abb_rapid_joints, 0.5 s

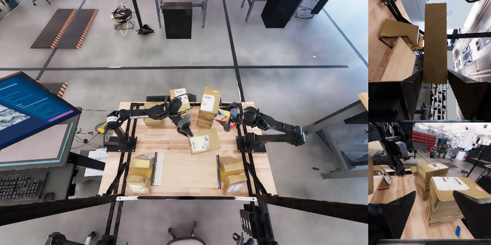R joints -14 39 45 -26 12 -5, 105 -201 312, 43 84 -33, 91 -40 15, 80. L joints 14 100 85 -7 60 -69, -46 -21 336, -75 -64 -19, -16 -10 98, 45. Camera -302 8 1051, 43 1 -90, 0 -100 -1
T_ROB_R: MoveAbsJ [-14.2,39.2,45.2,-25.5,11.8,-4.9], vmax, fine, tool0;
T_ROB_R: g_MoveTo 79.7;
T_ROB_L: MoveAbsJ [13.9,99.7,84.9,-7.4,60.4,-68.8], vmax, fine, tool0;
T_ROB_L: g_MoveTo 45.4;

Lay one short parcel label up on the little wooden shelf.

T_ROB_R: MoveAbsJ [-34.8,37.6,44.1,-13.0,-27.1,51.6], vmax, fine, tool0;
T_ROB_L: MoveAbsJ [19.8,88.9,72.8,14.6,50.4,-90.3], vmax, fine, tool0;
T_ROB_L: g_MoveTo 27.2;
